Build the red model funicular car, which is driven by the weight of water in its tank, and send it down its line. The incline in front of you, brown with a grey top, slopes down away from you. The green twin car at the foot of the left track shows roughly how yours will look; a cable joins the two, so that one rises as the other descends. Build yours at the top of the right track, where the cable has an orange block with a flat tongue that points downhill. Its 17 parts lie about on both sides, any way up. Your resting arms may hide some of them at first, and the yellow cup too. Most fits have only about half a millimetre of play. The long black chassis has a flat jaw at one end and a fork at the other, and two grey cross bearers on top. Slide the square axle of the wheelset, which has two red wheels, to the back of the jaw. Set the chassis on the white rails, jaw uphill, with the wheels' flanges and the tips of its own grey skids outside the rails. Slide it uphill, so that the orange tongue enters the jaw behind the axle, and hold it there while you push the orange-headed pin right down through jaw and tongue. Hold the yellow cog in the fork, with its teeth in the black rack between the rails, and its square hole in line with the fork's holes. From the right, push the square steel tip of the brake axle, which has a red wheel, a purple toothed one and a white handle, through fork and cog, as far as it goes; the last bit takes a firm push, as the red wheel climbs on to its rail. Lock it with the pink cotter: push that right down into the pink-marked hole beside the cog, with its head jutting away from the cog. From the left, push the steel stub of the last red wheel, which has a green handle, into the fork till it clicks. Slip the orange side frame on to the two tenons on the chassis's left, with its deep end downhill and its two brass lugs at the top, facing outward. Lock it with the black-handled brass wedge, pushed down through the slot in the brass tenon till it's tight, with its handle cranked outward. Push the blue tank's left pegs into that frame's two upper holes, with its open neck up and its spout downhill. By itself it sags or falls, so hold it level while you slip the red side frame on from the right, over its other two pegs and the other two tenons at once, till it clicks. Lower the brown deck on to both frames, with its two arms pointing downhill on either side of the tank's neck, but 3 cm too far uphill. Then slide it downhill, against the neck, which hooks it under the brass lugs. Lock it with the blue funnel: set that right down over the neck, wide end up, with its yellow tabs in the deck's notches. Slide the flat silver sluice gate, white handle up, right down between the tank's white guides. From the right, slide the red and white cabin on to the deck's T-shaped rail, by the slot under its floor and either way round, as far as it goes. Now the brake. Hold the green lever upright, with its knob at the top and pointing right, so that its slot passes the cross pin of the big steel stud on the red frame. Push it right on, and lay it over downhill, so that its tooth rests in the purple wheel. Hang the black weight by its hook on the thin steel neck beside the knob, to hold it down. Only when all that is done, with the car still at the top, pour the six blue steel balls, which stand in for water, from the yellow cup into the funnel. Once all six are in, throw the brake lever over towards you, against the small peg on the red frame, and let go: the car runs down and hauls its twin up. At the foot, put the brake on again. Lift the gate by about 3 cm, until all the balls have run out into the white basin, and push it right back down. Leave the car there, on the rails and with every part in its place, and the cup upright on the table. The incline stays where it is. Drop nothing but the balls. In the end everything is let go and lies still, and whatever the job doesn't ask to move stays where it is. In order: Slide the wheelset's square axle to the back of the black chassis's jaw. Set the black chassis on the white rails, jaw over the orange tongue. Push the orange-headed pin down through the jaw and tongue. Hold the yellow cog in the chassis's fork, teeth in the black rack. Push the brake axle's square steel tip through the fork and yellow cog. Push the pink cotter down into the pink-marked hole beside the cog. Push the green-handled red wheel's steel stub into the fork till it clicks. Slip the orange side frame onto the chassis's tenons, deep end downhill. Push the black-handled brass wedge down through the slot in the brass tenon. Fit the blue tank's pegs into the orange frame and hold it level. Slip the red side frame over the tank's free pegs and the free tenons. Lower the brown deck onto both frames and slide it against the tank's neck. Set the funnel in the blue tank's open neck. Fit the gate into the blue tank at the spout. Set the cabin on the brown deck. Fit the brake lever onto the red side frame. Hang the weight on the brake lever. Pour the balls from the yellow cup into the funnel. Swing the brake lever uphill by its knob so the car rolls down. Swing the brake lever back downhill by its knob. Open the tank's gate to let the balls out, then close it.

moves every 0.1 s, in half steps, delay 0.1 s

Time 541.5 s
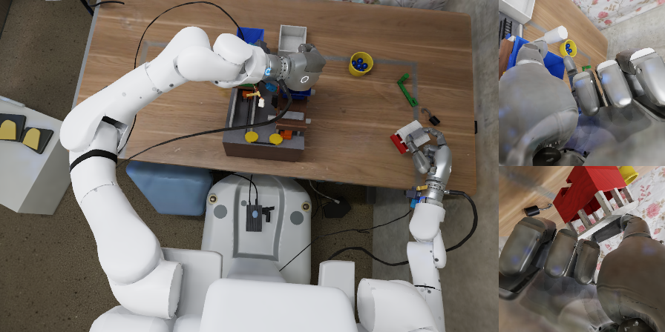C578 R621724314460550577411498454037e594688167 L532684353514553584599499485027e418654294

R456470504502482498490
R456472502500482500490 L490494477496500502500
R446466503500480500490 L481488452490500505500
R434456504502476500490 L476482442491498507500
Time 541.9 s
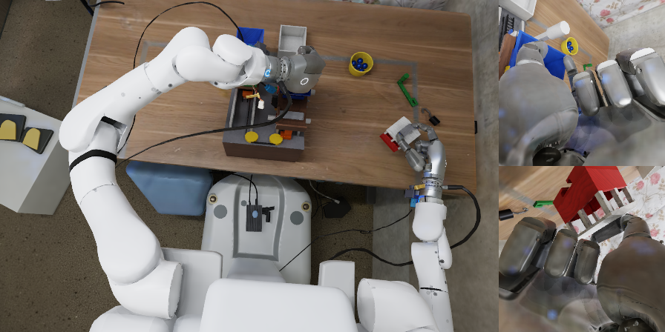C578 R613720314451550571417498444037e597686166 L531684349513556582599499485027e418653294

R454468504502484500490 L483486465496498504500
R456472504500484500490 L483492465496498504500
R444468503500480500490 L477496452491498507500
R434458504500476498490 L476494442491498507500
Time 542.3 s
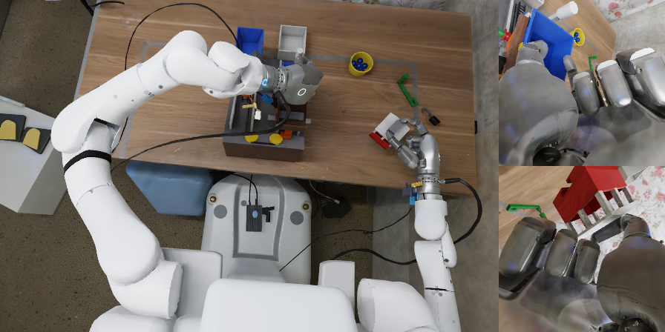C578 R602714315442550564425498434037e600683166 L527682340510561578599502486027e415651293

R456470504500482500490 L482496463496498504500
R456470504502482500490 L482504461494500505500
R446466505502480500490 L477510450491498507500
R434458506502476500490 L474512442491498507500
